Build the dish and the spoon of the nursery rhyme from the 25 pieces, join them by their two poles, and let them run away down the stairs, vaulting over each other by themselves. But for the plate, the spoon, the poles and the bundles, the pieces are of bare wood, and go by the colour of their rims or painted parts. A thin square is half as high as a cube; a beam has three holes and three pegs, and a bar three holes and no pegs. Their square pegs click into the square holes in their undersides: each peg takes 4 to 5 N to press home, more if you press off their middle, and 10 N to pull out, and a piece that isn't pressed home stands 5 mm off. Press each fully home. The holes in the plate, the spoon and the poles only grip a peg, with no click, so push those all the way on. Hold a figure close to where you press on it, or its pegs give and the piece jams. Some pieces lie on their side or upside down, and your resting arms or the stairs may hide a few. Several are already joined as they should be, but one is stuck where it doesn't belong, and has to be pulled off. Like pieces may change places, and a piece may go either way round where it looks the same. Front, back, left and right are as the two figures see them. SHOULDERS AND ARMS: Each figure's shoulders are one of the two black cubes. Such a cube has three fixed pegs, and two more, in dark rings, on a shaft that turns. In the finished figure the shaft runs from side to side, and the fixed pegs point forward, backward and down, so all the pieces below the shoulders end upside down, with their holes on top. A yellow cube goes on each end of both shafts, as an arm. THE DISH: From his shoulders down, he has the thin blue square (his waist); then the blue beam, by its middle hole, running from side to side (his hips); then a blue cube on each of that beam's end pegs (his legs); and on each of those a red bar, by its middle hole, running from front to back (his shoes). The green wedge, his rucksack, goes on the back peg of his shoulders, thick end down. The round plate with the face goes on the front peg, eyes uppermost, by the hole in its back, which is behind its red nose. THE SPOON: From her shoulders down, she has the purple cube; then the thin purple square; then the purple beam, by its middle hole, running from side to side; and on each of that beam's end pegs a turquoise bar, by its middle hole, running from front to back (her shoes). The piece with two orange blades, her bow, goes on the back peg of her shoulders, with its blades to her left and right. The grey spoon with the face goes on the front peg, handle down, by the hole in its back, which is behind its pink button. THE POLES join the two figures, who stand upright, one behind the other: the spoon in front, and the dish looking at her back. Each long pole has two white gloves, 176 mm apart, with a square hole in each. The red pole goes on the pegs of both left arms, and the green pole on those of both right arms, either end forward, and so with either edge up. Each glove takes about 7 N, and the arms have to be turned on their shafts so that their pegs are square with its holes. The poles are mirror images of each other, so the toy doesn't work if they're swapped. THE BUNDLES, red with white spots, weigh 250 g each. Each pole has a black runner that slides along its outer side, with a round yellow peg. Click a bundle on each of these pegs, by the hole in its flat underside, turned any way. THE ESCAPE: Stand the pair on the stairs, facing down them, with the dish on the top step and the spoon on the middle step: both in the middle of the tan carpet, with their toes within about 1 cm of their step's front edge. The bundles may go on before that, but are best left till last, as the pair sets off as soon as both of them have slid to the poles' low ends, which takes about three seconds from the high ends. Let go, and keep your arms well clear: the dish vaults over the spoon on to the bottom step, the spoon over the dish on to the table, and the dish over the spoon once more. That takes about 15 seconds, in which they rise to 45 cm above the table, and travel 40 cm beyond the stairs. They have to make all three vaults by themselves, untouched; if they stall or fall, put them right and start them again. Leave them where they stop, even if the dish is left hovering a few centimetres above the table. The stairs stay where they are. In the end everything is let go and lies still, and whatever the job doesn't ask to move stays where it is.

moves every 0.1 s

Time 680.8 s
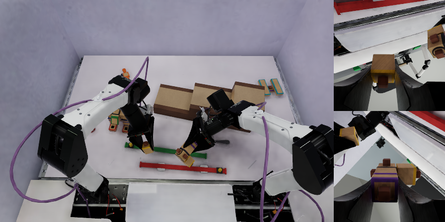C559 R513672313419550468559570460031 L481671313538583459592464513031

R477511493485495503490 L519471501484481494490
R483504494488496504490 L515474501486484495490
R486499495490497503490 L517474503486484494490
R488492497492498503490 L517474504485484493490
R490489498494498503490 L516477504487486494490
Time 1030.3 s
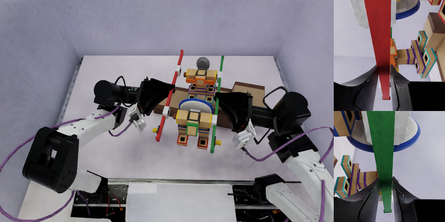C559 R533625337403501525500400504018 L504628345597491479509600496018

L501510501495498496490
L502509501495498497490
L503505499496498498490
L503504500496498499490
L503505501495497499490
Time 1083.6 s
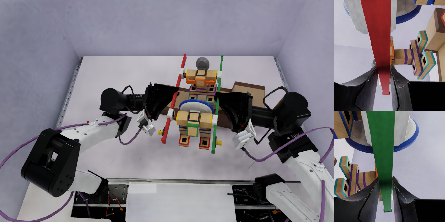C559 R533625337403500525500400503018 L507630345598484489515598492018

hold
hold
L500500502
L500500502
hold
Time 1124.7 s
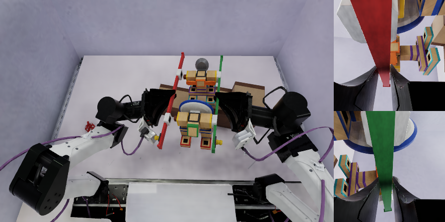C559 R533625337403501525500400504018 L505629342598480501520598499018

L502509504495500502490
L504508504495500502490
L504508504495500502490
L504508505495499502490
L504508506495499502490
L503508507495499502490
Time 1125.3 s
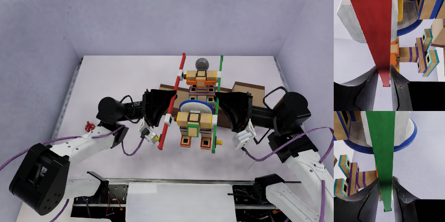C559 R533625337403501525500400504018 L505629341598480500520598499018

L502508508495498502490
L502508508495498502490
L502508508495498502490
L502508508495499502490
L502508508495499502490
L502508508494499502490
L502507507495499502490
L502507507495499501490
L502507507495499501490
L502507507495499501490
L501507507495499502490
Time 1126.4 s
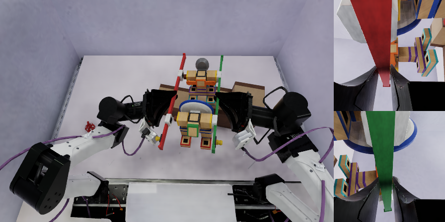C559 R533625337403501525500400504018 L506629342598480500520598499018

L501506507495499501490
L501505506495499501490
L501505506495499501490
L501504506496499501490
L501504506496499501490
L501504506496499501490
L501504506496499501490
L501504506496499501490
L500503505496499501490
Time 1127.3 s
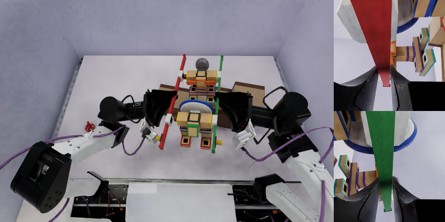C559 R533625337403501525500400504018 L506631342598481500519598497018

L500502504497499501490
L500499503
L499498503
L499496502
L499496502
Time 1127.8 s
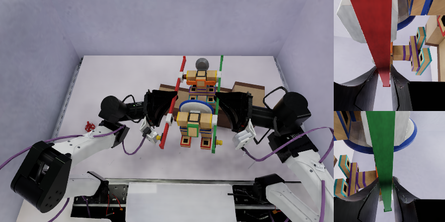C559 R533625337403501525500400504018 L506632343598482501518598495018

L499496502
L499495502
L499495502
L499495502
L499495502
L503493502
L506491502
L506493501
L504497500
L502498499
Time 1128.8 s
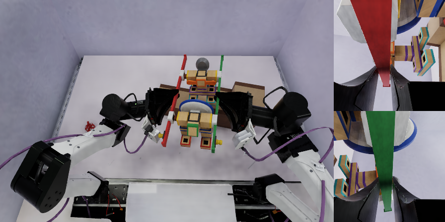C559 R533625337403500526500400503018 L507630344598482502518598494018

L502498498
L502498498
L502498498
L502498498
L502498498
L501498498
L501498498
L501498498
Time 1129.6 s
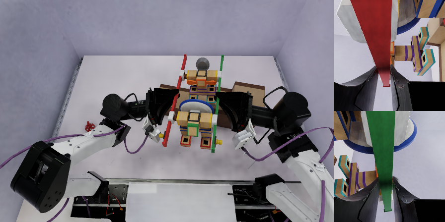C559 R533625337403500526500400503018 L508630344598482503518598494018

L501498498
L501498498
L501498498
L501498498
L501498498
L500498498
L498500498
L495502499
L495503498
L495504499
L499503497
L501503497
L503502496
L504501497
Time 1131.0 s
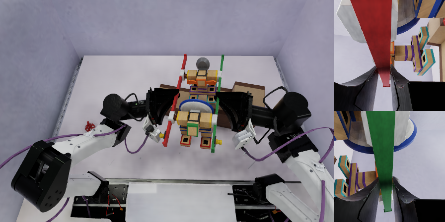C559 R533625337403500526501400503018 L508630344598482503518598495018

L504500497
L503500497
L502500497
L502500497
L502499497
L502500497
L502500497
L502499496
L502499496
L502499497
L502499496
L501499496
L501499497
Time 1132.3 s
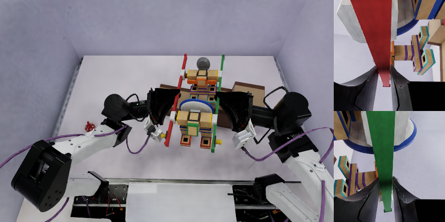C559 R533625337403500526501400503018 L508631344598482504518598495018

L501499496
L501499496
L501499496
L501499496
L500499497500500500490
L499500497499499500490
L499500497
L499501497498499500490
L499501497498501500490
L500501496
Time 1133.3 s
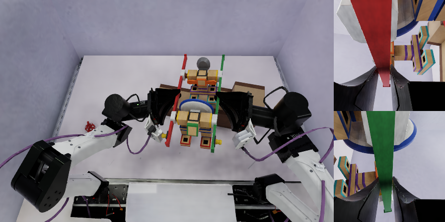C559 R533625337403500526501400503018 L509631344598482504518598495018

L502501496498503500490
L503500496498504500490
L503500496498504500490
L504500496498504500490
L504500496498504500490
L503500496499503500490
L503499496499503500490
L503499496499503500490
L503499496499503500490
L503499496499503500490
L503499496499503500490
L503499496
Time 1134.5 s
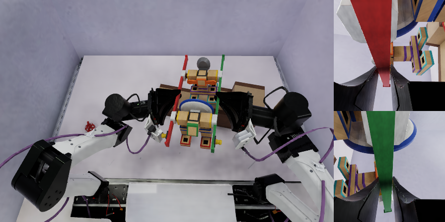C559 R533625337403500526501400503018 L509631344598482503518598493018

L502499497
L502499498
L502500498
L502499498
L502499498
L502499498
L502499498
L502500498
L502499498
L501499498
L502499498
L502498499499500498490
L502498500500498496490
R498505499497498500490 L508495491501502496490
R495511496495496499490 L514492480503507497490
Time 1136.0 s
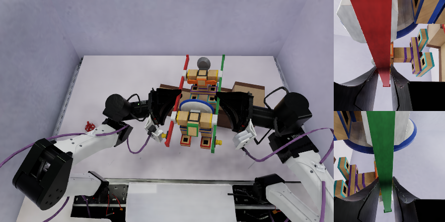C559 R533624337403500526501400502018 L510630344598481503519598493018

R493515493493494499490 L517492472505511498490
R490519490490491498490 L518492465506515499490
R490521491490492498490 L517492465507516500490
R490522490489491498490 L518491462507517500490
R490522490489491498490 L517491463507517500490
R490522490489491498490 L517491463507517500490
R492518493491493498490 L514493471506513499490
R494514495493495499490 L510494478504510499490
R495511496495496499490 L508495483503507499490
R495511496495496499490 L508495483503507499490
R496509497496496499490 L507496487503505499490
R497507498496497499490 L505497490502504499490
R498506498497498500490 L503498493501503499490
R498504499498498500490 L502499495501501499490
R499503500499499500490 L501499497500500499490
R500501500 L500500500500499499490
R501500501500500500490 L498501502499498499490
L499501502
L499501502
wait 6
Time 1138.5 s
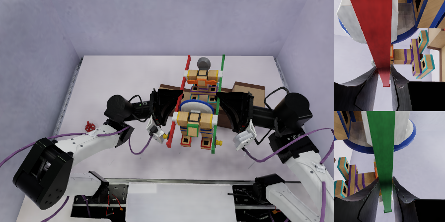C559 R533624336403500525501400502018 L511630343598480502520598493018

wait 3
L498499501
L498499501499499498490
R496507497497497499490 L505495489502505499490
R493514494493495499490 L511492476504510499490
R490519491491492498490 L516489466507515500490
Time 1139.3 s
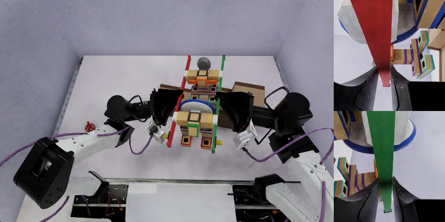C559 R534624337403500525501400502018 L511630343598480503521598492018

R487525488488490497490 L520487456509520500490
R486527487487489497490 L520486452510522500490
R486529486486488497490 L521486449510523500490
R486529486486488497490 L521486449510523500490
R486529486486488497490 L521486450510523500490
R489524489489491497490 L516489461508518500490
